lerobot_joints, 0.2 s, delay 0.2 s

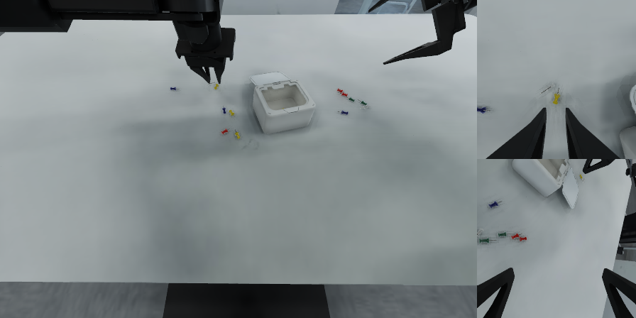R joints -87 55 74 -83 21 62 -53, 606 -254 111, 13 74 -66, 61 47 64, 99. L joints 95 -24 -96 103 112 73 -59, 583 85 35, 21 -2 -98, -8 -100 1, 21. Torso joints 160. Base. Camera 216 23 288, 51 1 -86, 1 -100 -1
{"right_j1.pos": -87.0, "right_j2.pos": 55.4, "right_j3.pos": 74.0, "right_j4.pos": -83.0, "right_j5.pos": 20.7, "right_j6.pos": 61.6, "right_j7.pos": -52.7, "right_grip.pos": 99, "left_j1.pos": 95.0, "left_j2.pos": -24.0, "left_j3.pos": -96.3, "left_j4.pos": 103.0, "left_j5.pos": 112.1, "left_j6.pos": 73.0, "left_j7.pos": -58.6, "left_grip.pos": 21, "t1.pos": 160.0, "forward.pos": 0.0, "left.pos": 0.0, "turn_left.pos": 0.0}

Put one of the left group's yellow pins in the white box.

{"right_j1.pos": -87.0, "right_j2.pos": 55.4, "right_j3.pos": 74.0, "right_j4.pos": -83.0, "right_j5.pos": 20.7, "right_j6.pos": 61.6, "right_j7.pos": -52.7, "right_grip.pos": 100, "left_j1.pos": 93.3, "left_j2.pos": -23.9, "left_j3.pos": -96.6, "left_j4.pos": 101.6, "left_j5.pos": 111.6, "left_j6.pos": 72.2, "left_j7.pos": -57.6, "left_grip.pos": 22, "t1.pos": 160.0, "forward.pos": 0.0, "left.pos": 0.0, "turn_left.pos": 0.0}
